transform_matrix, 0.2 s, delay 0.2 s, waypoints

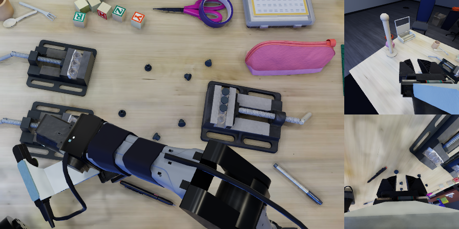R 198 66 43, 19 -13 -97, 88 47 11, 37. L 207 427 207, 72 60 -34, 64 -77 1, 33. Camera 8 -2 859, 33 -7 -94, -1 -100 7
right matrix: -0.442 0.877 0.191 0.198 0.874 0.469 -0.129 0.066 -0.202 0.110 -0.973 0.043; gripper: 0.037
left matrix: 0.258 0.640 0.724 0.207 0.224 -0.768 0.599 0.427 0.940 0.008 -0.342 0.207; gripper: 0.033

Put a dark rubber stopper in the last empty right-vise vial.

right matrix: -0.463 0.870 0.166 0.189 0.860 0.487 -0.151 0.064 -0.212 0.073 -0.974 0.040
left matrix: 0.262 0.642 0.721 0.206 0.225 -0.767 0.601 0.427 0.938 0.005 -0.345 0.206; gripper: 0.032
